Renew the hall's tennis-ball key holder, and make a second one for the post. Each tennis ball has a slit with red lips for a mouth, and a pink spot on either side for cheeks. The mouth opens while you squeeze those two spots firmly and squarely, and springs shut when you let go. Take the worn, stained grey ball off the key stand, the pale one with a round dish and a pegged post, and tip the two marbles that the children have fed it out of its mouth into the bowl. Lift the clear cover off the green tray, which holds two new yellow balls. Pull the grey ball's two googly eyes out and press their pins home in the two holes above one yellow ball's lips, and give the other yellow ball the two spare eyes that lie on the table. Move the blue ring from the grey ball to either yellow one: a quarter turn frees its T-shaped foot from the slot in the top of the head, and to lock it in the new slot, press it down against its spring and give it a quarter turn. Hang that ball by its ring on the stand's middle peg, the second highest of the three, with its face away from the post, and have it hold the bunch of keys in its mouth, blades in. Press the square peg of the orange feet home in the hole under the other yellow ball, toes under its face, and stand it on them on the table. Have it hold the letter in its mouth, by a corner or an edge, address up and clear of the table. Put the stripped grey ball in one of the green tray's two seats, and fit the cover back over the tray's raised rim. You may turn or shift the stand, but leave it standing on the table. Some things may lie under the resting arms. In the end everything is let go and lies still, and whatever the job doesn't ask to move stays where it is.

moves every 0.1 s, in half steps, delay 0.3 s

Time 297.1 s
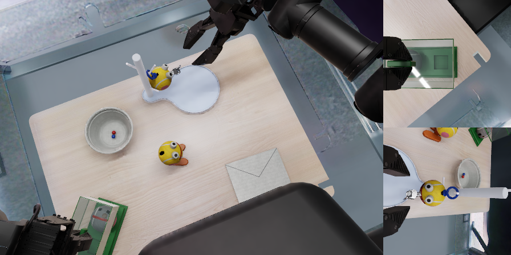C576 R496690346439574470455500589052e585624294 L431691224499600501404499529011e385599180

L499526502e505522504
R503500504 L500518504499500497490
R503500504 L497512505496500494490
L494510508494500495490
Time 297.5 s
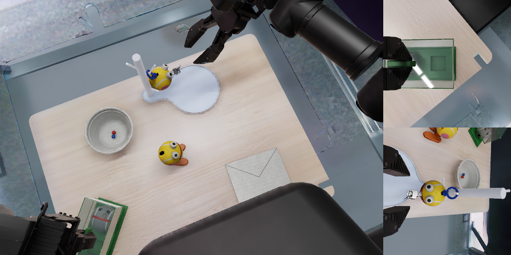C576 R497689346439574470455500589052e586623294 L431697224500600498404501528011e386603182

L491510514495498496490
L494510513496498494490
L492508512495500496490
L496504509
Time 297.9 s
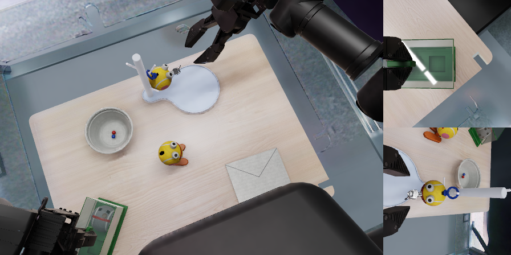C576 R497689346439574470455500590052e586623294 L430700224504600495404505528011e386605183

L499500506
hold
hold
hold
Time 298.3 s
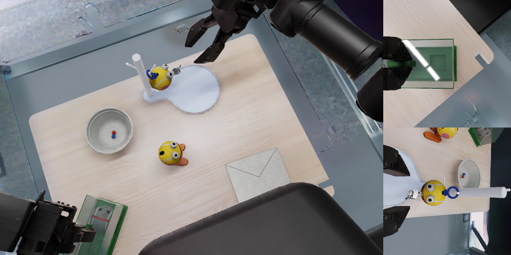C576 R497689346439574470456500590052e586623295 L429702226506600492404508528011e386607186

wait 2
L501504503
L501510503
L501512498
L500512496
L503508493
L505506489
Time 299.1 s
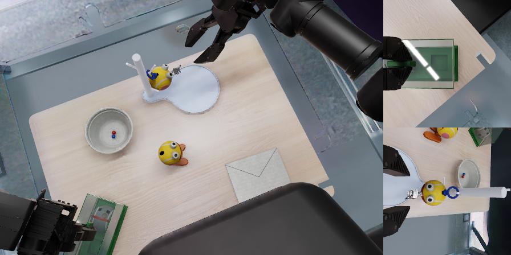C576 R497689346439574470456500590052e586623295 L429703226506600493404508528011e387607186

L507504485502498501490
L505504485
L507506485503500504490
L508508488506502507490
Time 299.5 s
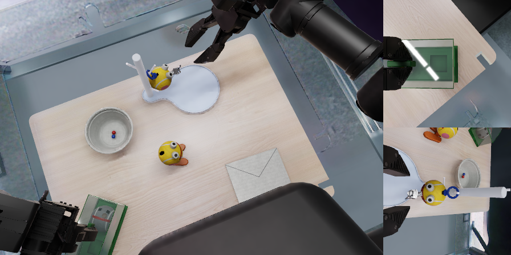C576 R497689346439574470456500590052e586623295 L430704226506600493404508528011e387607185

L509508486506502507490
L509510486506500505490
L500500500500500500490
L500500500500500500490
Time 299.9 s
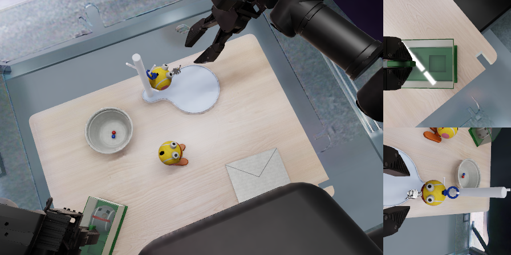C576 R497689346439574470456500590052e586623295 L431705225503600497404503528011e387607183

L499502506
hold
L500500496
L500500496
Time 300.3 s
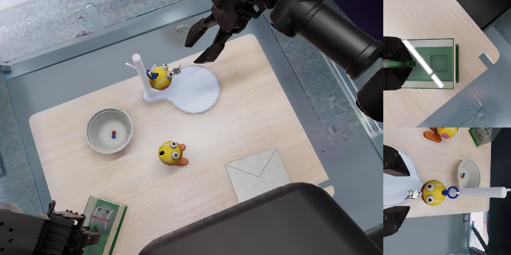C576 R497689346439574470456500590052e586623295 L431705225501600500404501528010e387607182

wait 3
L500502496
L499502493
L500502491
L501502489
L502504492502500501490
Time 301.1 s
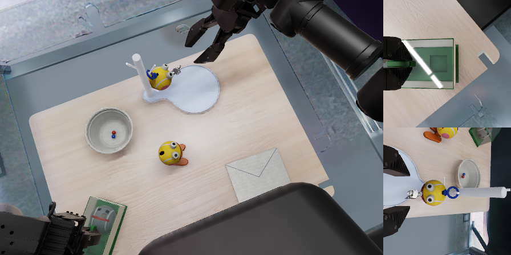C576 R497689346439574470456500590052e586623295 L431705224501600500404501528011e387606182

L501506494504500500490
L503506495
L502508496502500501490
L502508496
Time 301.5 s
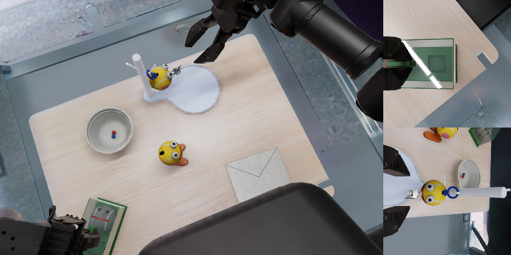C576 R497689346439574470456500590052e586623295 L431706223500600502404500528011e387606181

L500500500
hold
hold
hold
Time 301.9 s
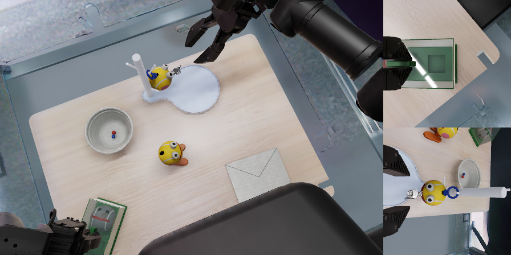C576 R497689346439574470456500590052e586623294 L431706223500600503404499528011e387605179

hold
R508508477500496500540 L500500500500500500535
R517514455500492500540 L500500500500500500535
R527522437500490500532 L500500500500500500530
R529524432500488500514 L500500500500500500513
R527524433500488500500
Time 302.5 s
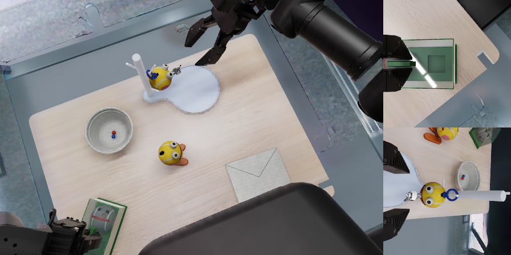C576 R498689344440574469454499589069e588624294 L431706223500600503404499528023e387605179

R527524433498488499500
R528526429498488499500
R528526429498488499500
R529526428498488499500 L500486500
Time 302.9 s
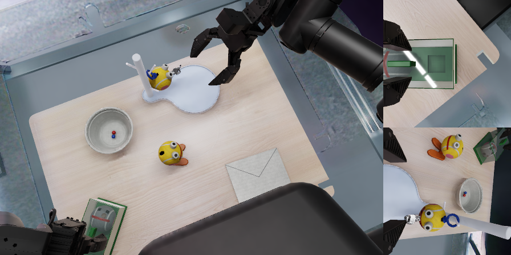C576 R502693331442574465447499585093e596625289 L431706223500600503404499528044e387605179

R527526429500488500500 L500472500
R528526429499488497500 L498464504
R529526428499488497500 L501472512502494501540
R529524428500486500500e529506471 L506482516500490500540
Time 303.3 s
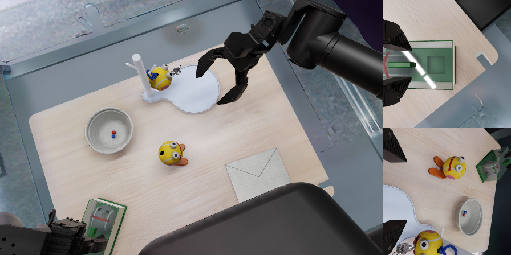C576 R507697318445574460440499580093e603625285 L431705222501600502404500528045e386605179

R529524428498486499500e524506472 L508486515499488497538
R527524429498488499500 L513494524499484497520
R528522431500488500500 L516500527499478497509
R528524429498488499500 L519502526499478497500
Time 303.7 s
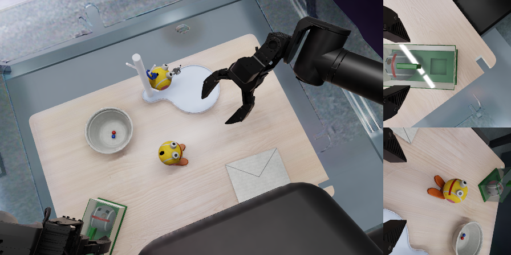C576 R513701305450574455433499574093e609624281 L432700223501600501403501523077e386603180

R529524428498488499500 L518502524497476496500
R529524428498488499500 L521502525495476496500
R529524428498488499500 L519504526496476498500
R529524428498488499500 L520504527497476496500
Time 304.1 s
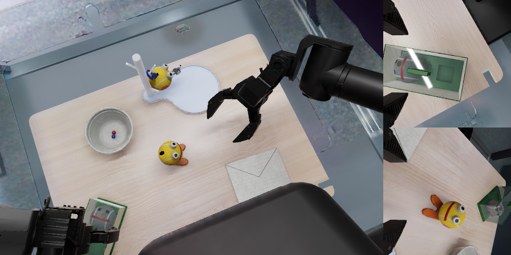C576 R517705292453574452427498568093e613624277 L436699228503600500400503508092e387606182

R529522428498488499500 L522502524495476496500
R529522428498488499500 L520504523497476496500
R527522427498488499500 L521504525497476496500
R528522425499488497500 L519502525495474496500
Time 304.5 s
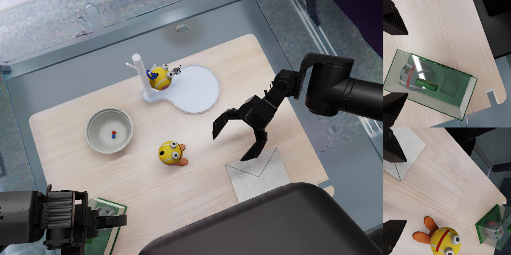C576 R522710279458574448421498562093e617622274 L440700233506600498401505490092e387609186

R527520427498488499500 L520502527497474496500
R527520427498486499500e512504479 L520502527497474496500
R529522428498486499500e511506476 L525502527495474496500
R521516437498490499500 L519502526497476496500e510524507
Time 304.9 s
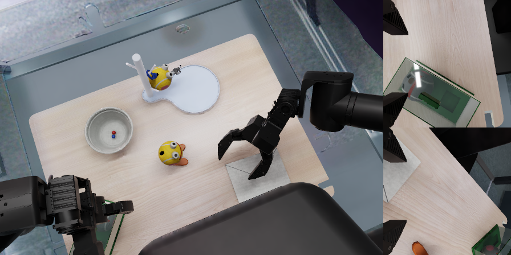C576 R527714265463574445416499555093e620621271 L444700238509600497404507472092e388612188

R520514443498492499500 L524502529497472496500e513528506
R521514441498492499500 L529504533495466496500
R516510461498494499500 L533502538494464493500
R507502481 L531502539494464493500
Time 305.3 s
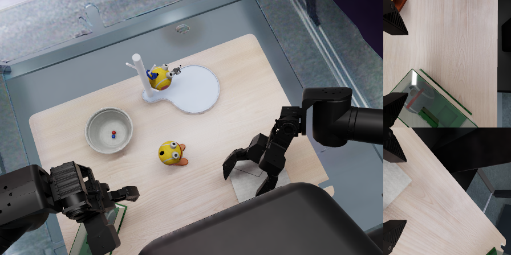C576 R532718253468575442412499547093e621622268 L449701243512599496411509455092e390616190

R503500495 L531502539495464496500
R502500496 L531504537495464496500
R502500496 L533502538494464493500
R502500496 L533502538494462493500
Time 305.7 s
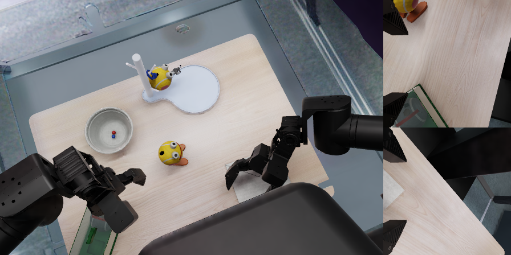C576 R534719248470575441410500545093e622622266 L455701251517598495426510433092e393622193

R502500496 L531502539495462496500
R502500496 L532504535494464495500
R502500496 L533502538494464493500
R502500496 L532502539496464494500
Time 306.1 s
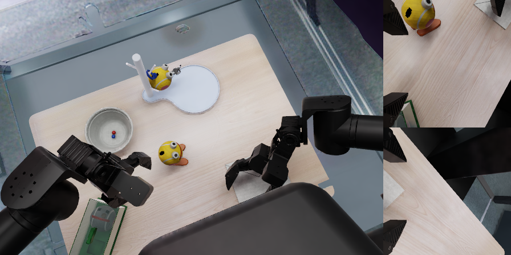C576 R534719248470575441410500545093e622622266 L462702258522598497447509415092e396627196

L532502539496464494500
L533502538494464493500
L531504539494462495500
L528502535495466496500e540536514
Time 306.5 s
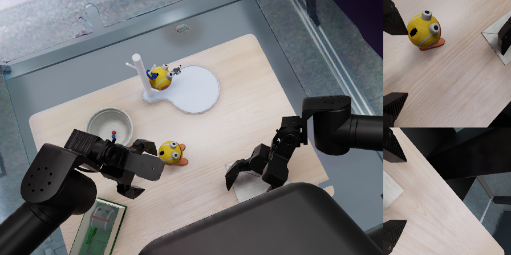C576 R534719247470575440410500544093e622622266 L468703266526597499471507404092e402633200

L520500523497478496500
L516502518497482496500
L513502519499482497500
L514500518499484497500
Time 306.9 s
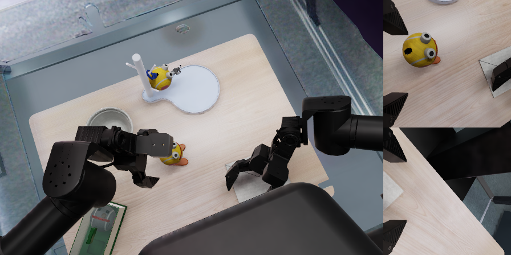C576 R534719247470574440410500544093e622622266 L474703273529596502495504400092e408640203

L510500516499486497500
L506500511498490499500
L504502511498490499500
L508502512499490497500
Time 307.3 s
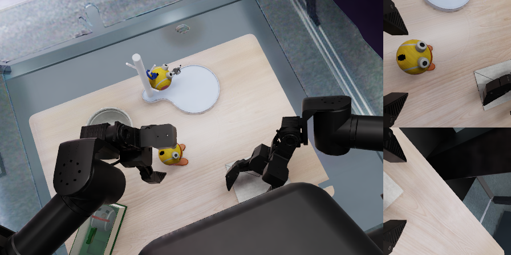C576 R534719247470574440410500544093e622622266 L477704276531595504506502400092e412643205

L509500513499488497500
L508500512498490499500
L503500508
hold
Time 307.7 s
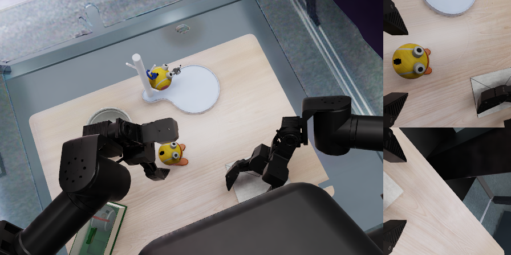C576 R534719247470574440410500544093e622622266 L479704278532595505513500401092e414644206

hold
hold
R500506500
R502512501
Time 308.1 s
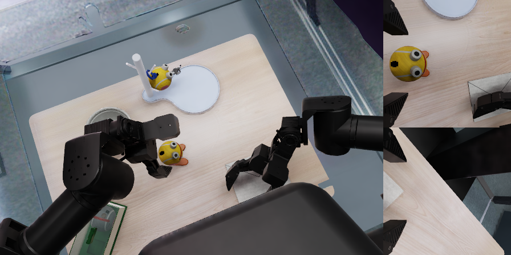C576 R534719247470574440410500544093e622622266 L480704279532595505516500401092e416645207

R501512503
R499512502
R496514503
R496512503
R498512504
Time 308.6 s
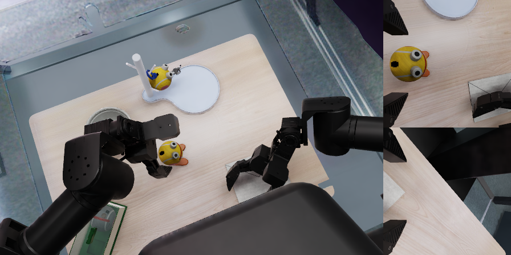C576 R535721247470574440410500544093e622623266 L480704279532595505517500401092e416645207

R498514504
R498512504
R496512505
R496514505
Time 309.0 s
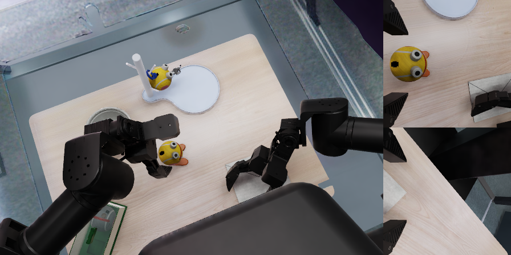C576 R535724247470574440410500544093e621624266 L480704279532595505517500401092e416645207

R496510503
R496512503
R496514503
R496510503
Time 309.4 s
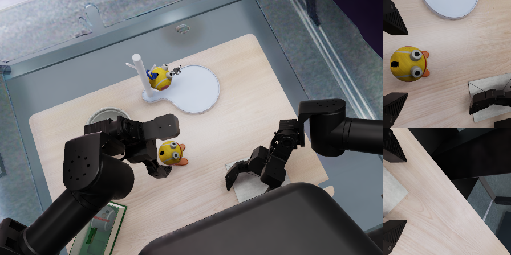C576 R535726247470574440410500544093e619626265 L480704279532595505517500401092e416645207

R498506504
R498504504
R496504503
R496504503
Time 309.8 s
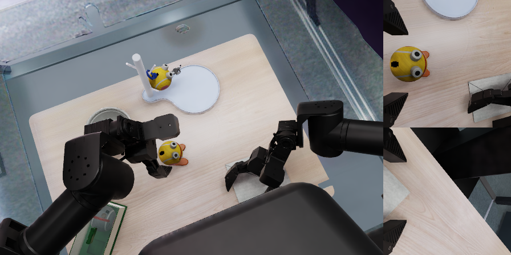C576 R535728247470574440410500544093e619627265 L480704279532595505517500401092e416645207

R496504503
R498504504
R496504503
R496504503
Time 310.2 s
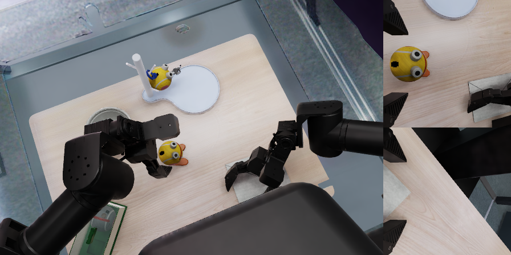C576 R535729247470574440410500544093e618628265 L480704279532595505517500401092e416645207

R496504503
R498504504
R500500500
hold
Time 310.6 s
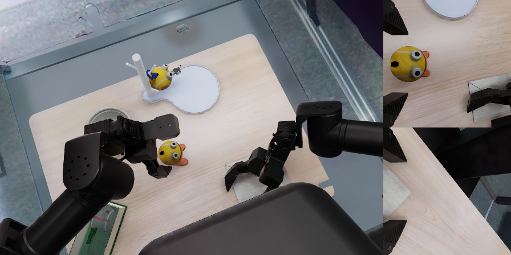C576 R535729247470574440410500544093e618628265 L480704279532595505517500401092e416645207

hold
hold
hold
R500500500
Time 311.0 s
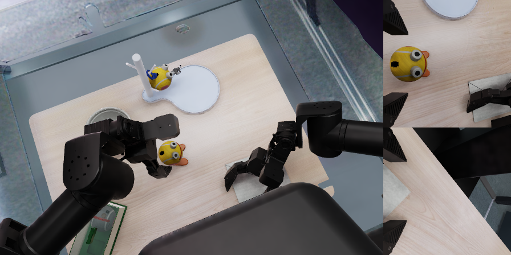C576 R535729247470574440410500544093e618628265 L480704279532595505517500401092e416645207

R508498506500502500500
R516498512500504500500
R532500526500510500500
R540500536500516500500
R552502540501518498500
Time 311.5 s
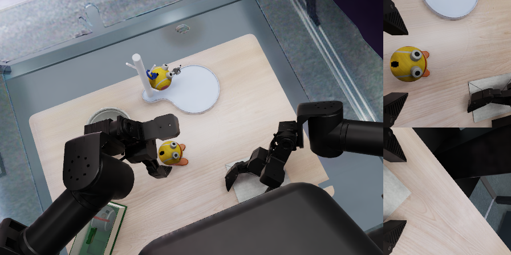C576 R536729247470574440411500545093e619627265 L480704279532595505517500401092e416645207

R553502538500516500500
R551502537498516499500
R549502541501518498500
R549502541501516498500
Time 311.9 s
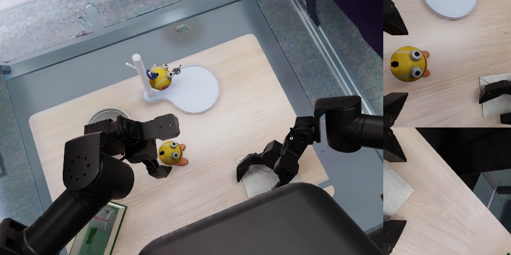C576 R543729254463574444416499554093e623622265 L480704279532595505517500401092e416645207

R548502535501514498500
R530502525500510500500
R526500519500508500500
R522500519500508500500
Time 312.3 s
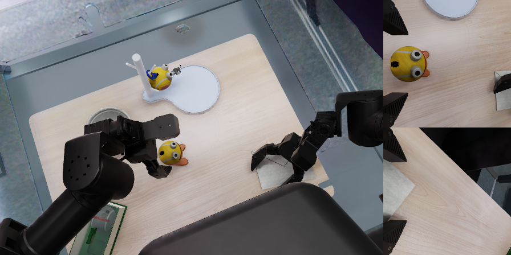C576 R553729261457574448423500563093e625618266 L480704279532595505517500401092e416645207

R524500520501508498500
R518500517500508500500
R516500514
R514502513500504500500
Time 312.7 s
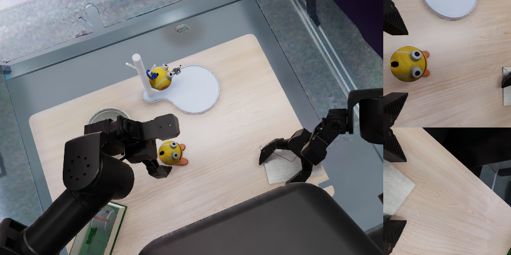C576 R558729265454574451427500568093e627616266 L480704279532595505517500401092e416645207

R512502512501504498500
R510500511500506500500
R512500512
R509500509
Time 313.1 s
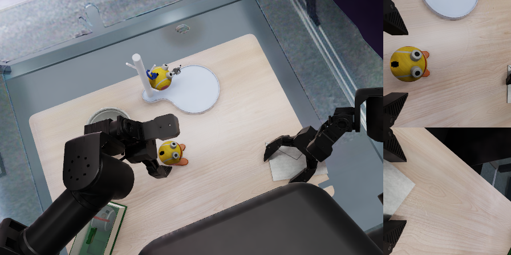C576 R561729267453574452429500570093e627615266 L480704279532595505517500401092e416645207

R504500506
R500500504
R500500504
R500500504
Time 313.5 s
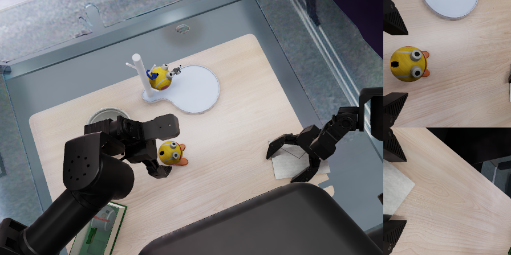C576 R563729268451574453431500572093e627615265 L480704279532595505517500401092e416645207

R498500504
R498500504
R498500504
R498500504
R498500504
R498500504
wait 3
L504520500502498501500
L508538502
L511530496
L511526496499500502500
L510528498
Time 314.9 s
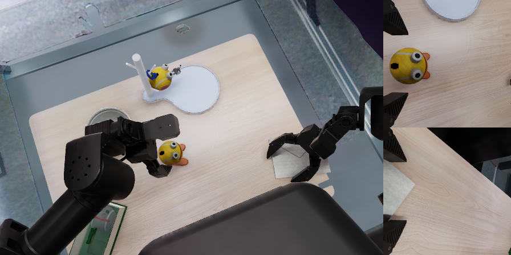C576 R563729269451574453430500572093e627615265 L479706280531595507518501402092e416645207

L511530494
L509524495
L508514497
L508512497
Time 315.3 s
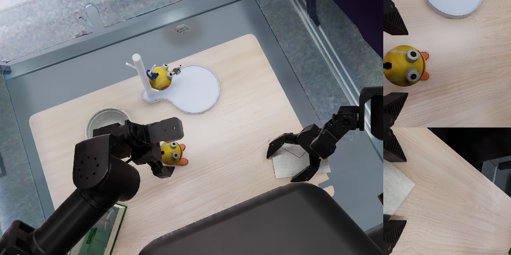C576 R563729269451574453431500572093e627615265 L481712280530595507519502402092e418647206

L510514498
L511516496
L509516495
L508512497
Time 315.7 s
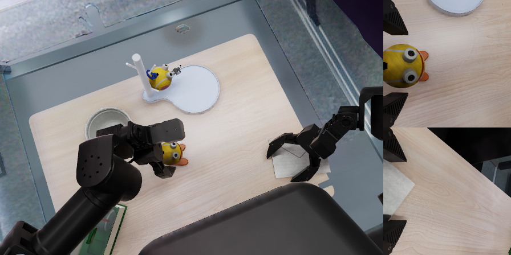C576 R563729269451574453431500572093e627615265 L481715280530595507519502402092e420648206

L506508496500502500460
L506502496500502500460
L506502496500502500460
L504502497500500500472
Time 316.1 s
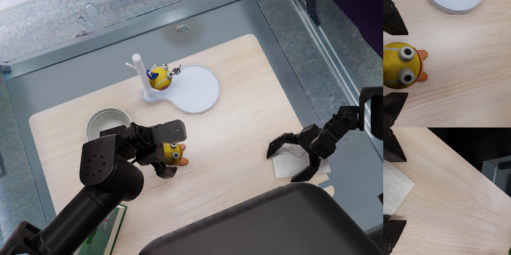C576 R563729269451574453431500572093e627615265 L482717280530595507519501402089e421648206

L502504496499500502480
L500506496499500502485
L500506496500500500485
L500506496498500499485
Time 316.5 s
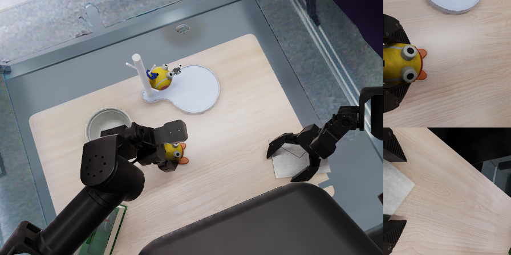C576 R563729269451574453431500572093e627615265 L483717280530595507518502402056e421648206

L501506494
L501506494
L501506494
L501506494
